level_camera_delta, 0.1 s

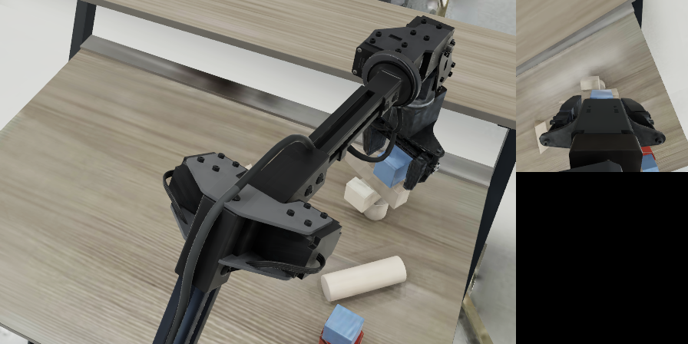R 150 500 425, 1 100 1, 61 0 -79, 55. Camera 603, 0 78 63, 100 0 0

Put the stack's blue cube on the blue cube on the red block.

R500506499500500500501
